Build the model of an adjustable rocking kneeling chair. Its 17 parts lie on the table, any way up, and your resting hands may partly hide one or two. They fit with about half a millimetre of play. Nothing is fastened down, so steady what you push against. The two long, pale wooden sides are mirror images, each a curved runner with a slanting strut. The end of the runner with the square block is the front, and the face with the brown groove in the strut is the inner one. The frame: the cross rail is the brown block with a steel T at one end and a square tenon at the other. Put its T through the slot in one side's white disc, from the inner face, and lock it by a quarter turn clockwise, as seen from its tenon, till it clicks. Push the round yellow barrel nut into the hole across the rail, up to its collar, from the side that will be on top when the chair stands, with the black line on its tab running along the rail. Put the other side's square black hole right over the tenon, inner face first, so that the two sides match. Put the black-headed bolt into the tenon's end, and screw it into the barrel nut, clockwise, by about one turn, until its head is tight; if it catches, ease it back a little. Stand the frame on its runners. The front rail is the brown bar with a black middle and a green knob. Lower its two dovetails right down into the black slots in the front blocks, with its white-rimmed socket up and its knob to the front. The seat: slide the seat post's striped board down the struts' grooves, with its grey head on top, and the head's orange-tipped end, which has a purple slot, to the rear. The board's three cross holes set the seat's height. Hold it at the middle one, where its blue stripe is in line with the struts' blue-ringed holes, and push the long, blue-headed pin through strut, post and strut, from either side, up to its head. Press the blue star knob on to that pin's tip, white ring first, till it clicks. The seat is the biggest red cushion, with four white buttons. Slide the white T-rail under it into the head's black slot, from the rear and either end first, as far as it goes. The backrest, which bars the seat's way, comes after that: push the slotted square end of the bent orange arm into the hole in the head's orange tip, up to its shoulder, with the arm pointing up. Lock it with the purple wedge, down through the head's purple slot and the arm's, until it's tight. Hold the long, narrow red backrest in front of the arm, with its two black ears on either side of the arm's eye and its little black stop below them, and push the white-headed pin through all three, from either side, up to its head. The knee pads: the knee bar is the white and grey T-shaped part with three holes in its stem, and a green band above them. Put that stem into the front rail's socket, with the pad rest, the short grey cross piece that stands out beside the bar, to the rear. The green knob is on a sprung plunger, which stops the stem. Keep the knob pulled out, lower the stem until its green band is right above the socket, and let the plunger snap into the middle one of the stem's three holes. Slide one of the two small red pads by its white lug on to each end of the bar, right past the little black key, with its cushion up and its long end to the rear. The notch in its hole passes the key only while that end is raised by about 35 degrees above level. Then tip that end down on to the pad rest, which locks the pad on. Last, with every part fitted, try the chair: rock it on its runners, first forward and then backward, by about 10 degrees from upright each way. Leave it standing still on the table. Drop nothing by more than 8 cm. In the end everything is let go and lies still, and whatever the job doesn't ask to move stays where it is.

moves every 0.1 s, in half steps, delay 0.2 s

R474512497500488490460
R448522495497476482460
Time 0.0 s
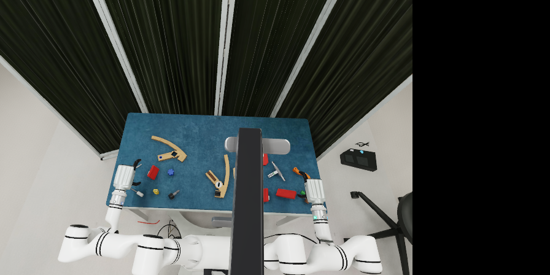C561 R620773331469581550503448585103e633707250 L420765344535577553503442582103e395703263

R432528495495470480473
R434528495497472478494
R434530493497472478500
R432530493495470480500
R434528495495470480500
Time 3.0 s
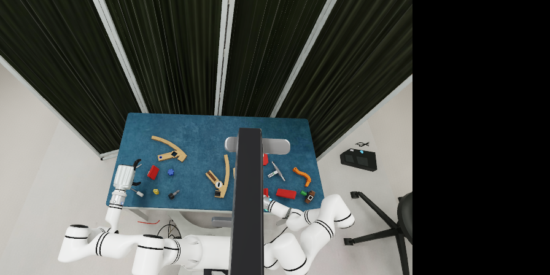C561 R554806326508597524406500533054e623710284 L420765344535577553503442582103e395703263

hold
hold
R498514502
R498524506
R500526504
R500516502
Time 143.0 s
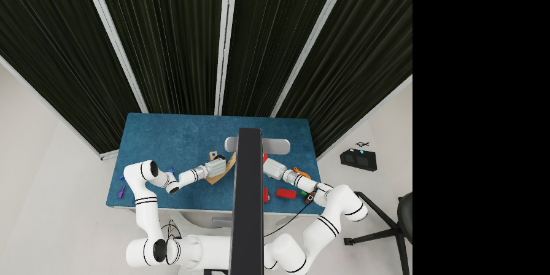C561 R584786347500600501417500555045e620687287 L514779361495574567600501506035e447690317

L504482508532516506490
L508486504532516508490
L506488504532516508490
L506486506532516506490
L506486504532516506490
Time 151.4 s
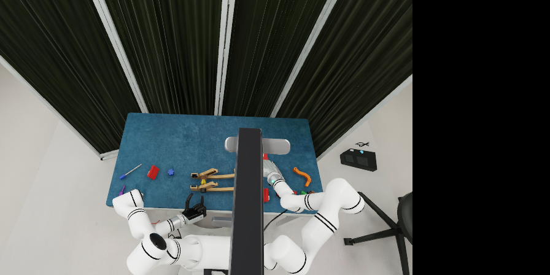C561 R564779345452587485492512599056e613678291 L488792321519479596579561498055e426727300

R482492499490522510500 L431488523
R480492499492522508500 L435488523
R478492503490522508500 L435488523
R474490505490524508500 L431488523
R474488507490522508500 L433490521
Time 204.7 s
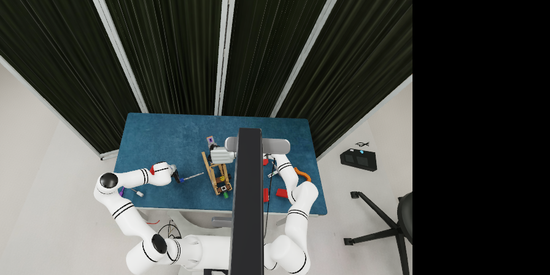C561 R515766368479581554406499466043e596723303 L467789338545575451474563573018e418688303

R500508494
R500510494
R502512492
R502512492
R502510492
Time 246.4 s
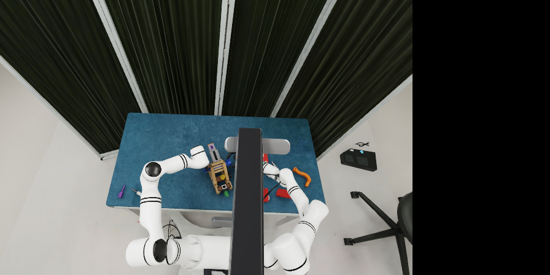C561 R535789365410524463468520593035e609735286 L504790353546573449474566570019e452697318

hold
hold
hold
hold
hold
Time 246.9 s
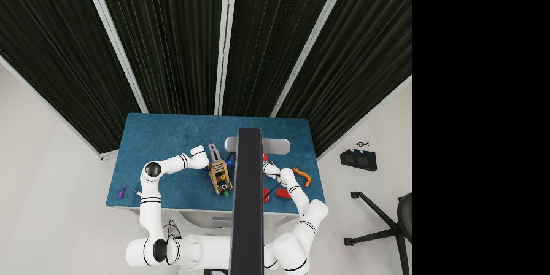C561 R535789365410524463467520592035e609735286 L505790353546572449474566570019e452697318

hold
hold
R500500500500500500536
R500500500500500500536
R500500500500500500524
R500500500500500500506
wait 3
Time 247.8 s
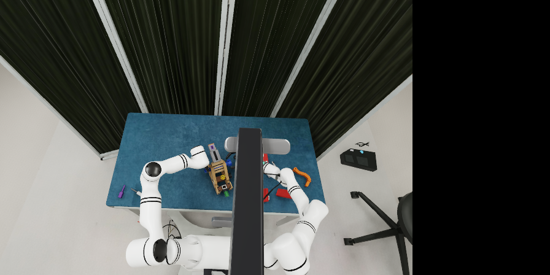C561 R535789365410524463467520592056e609734287 L505790353546572449474566570019e452697318

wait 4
R520494509
R543488518
R555478529 L498500502500500500534
R554472531 L498500502500500500534
R548462536502502500500 L500500500500500500521
R548456538502502498500 L500500498500500500506
R529468527
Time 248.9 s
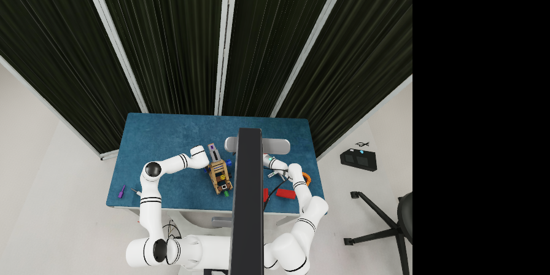C561 R547784371410524463468520592056e609731290 L504790354546572449474566570039e452697318

R531470523508504490482
R541466522511506479482
R560460531515512471492 L489482513
R563462529517512469500 L477464525
R561472523519512469500 L470452537
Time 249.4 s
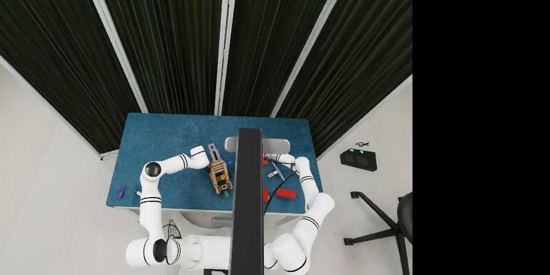C561 R558774379413540471475516596045e614721290 L503788355546572448475566571039e451696317

R561482523517512469500 L470452535
R559504517515512469500 L470448535
R559518515513510471500 L468446538
R540520506507506480500 L479462527
R538532506505506482500 L494484510
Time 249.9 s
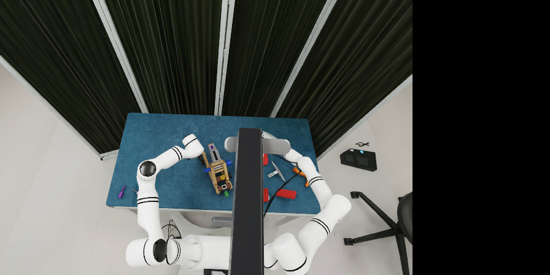C561 R571774384424563485487508599045e620713287 L495776364546573449474566571039e449692317

R542546506507506480500 L504496498
R540548504505508482500
R538552502503508484500
R540556502505506482500
R542560502505506482500
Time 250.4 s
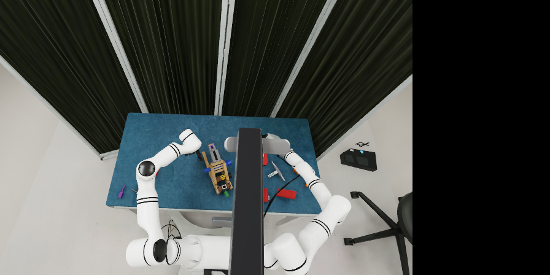C561 R581784386435576492494505600045e620715285 L495775365546573449474566570039e449691317

R540558502505508484500
R534550502505508486500
R528542503503506488500
R524534501502504490500
R516522501502504494500
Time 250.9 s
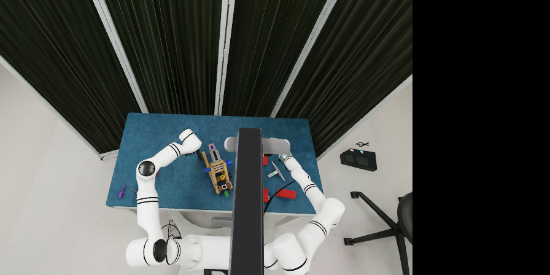C561 R589796386445584498498501600045e619722284 L495775365546572449474566570039e449691317

R506520500
R500520500
R498520498500500498500
R498516498
R500516500
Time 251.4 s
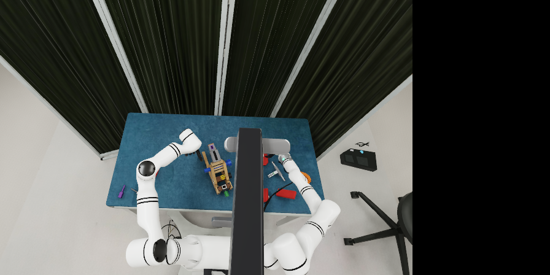C561 R590801387449586500500500600045e616727284 L495774365546572449474566570039e449691317

R500516500
R498516498500502500500
R498510498
R502506498
hold
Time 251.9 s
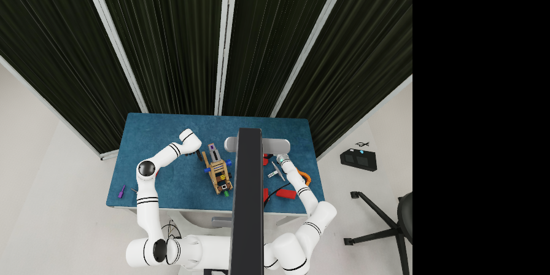C561 R589804387449586500500500600045e614731283 L495774365546572449474566570039e449691317

hold
hold
hold
hold
hold
hold
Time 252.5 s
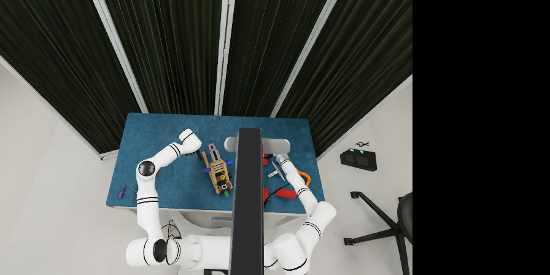C561 R590805387449586500500500600045e614732283 L495774365546572449474566570039e449691317

R494512500
R488522501
R484524499
R488514501
R492512500
R494512500
R490514500
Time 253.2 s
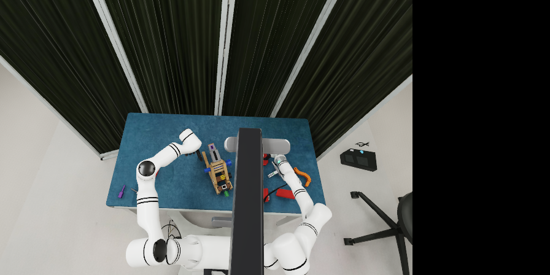C561 R587809387450586500500500600044e610737283 L495774365546572449474566570039e449691317

R490514500
R490512500
R492508500
R496504500
hold
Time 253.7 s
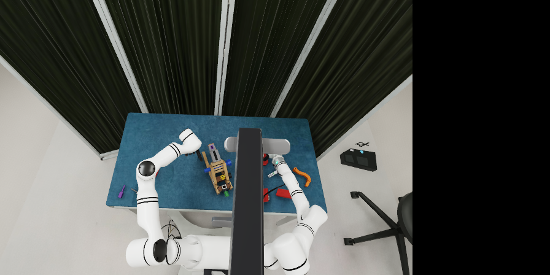C561 R586812387450586500500500600044e607740282 L495774365546572449474566570039e449691317

R498500500500500500460
R500500500500500500460
R500500500500500500483
R500498500500500500483
R500498500500500500483
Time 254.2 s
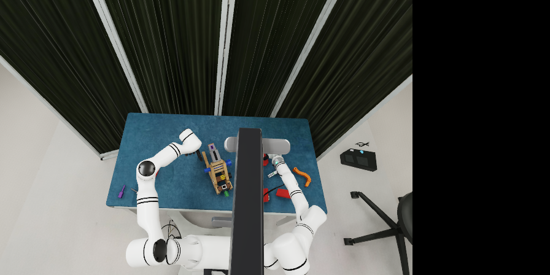C561 R586812387449586500500500600023e607740282 L495774365546572449474566570040e449691317

R500500500
hold
hold
hold
R498468500 L500492496495492488489
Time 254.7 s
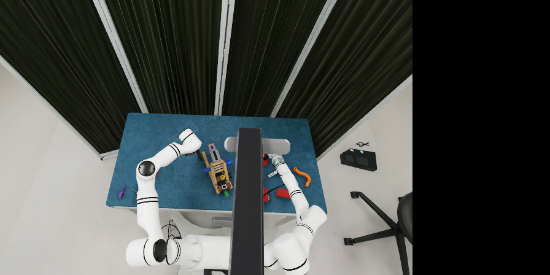C561 R586812387450586500500500600023e609736284 L495774365546572449474566570040e448691317

R498438500 L500482492489484477489
R508450504502498492490 L496486496493488482500
R502454496494502500490 L498486496493486480500
R481446483486502511490 L504480494489482475500
R471436477483502517490 L498478494487478471500
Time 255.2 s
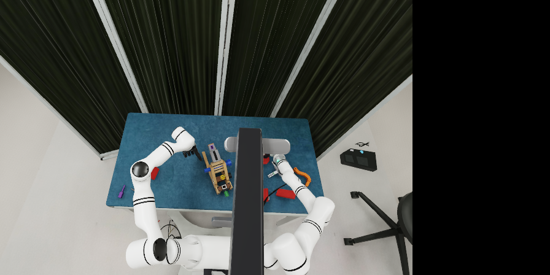C561 R583802385446584497501504600023e615721288 L495771363563560450479575563036e441692315

R471442473477504521490 L500478492489480471500
R477466481485500515490 L498488494493488482500
R473466481485500515490 L500486496493488482500
R465458470477504521490 L502480496491484474500
R473464479485502515490 L498486498493486482500
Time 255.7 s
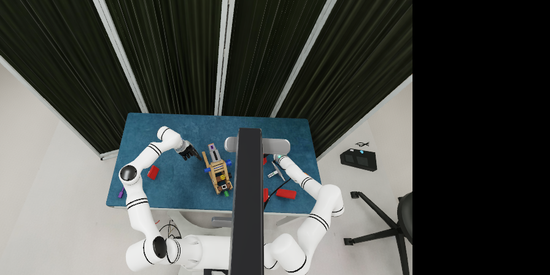C561 R577793379435574487502519598023e616703293 L495766362578543455486583555036e433694313

R475464479485502515490 L500486496491486482500
R466458470477504521490 L504480494491484474500
R471466479485500515490 L498488496493486482500
R473466479485500515490 L498488496493486482500
R465458470477502521490 L502480494491484476500
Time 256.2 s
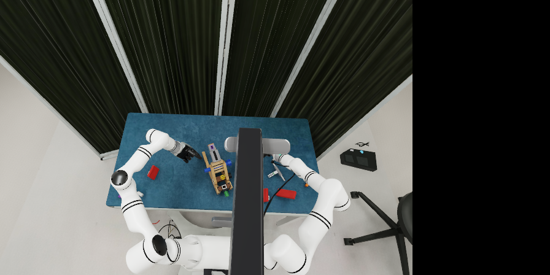C561 R568783372422558476499537593023e614691295 L495762360590524464495589546036e425698309

R473464481485502515490 L498488496491488482500
R475464481485502515490 L500488496491486480500
R467458472477504521490 L504480492491482474500
R471466479485500515490 L500488494493488482500
R475466481485500515490 L500488496493488482500
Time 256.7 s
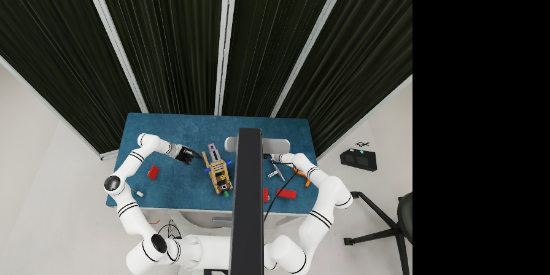C561 R561775366414541470495551586023e612686295 L495758359597505474506592540036e420702305

R467458472477504521490 L502482494489482475500
R473466479485502515490 L498488494491488482500
R473466479485502515490 L495496488493488482500
R465458472477504521490 L497494478491484474500
R471466477483500517490 L493502480493488480500
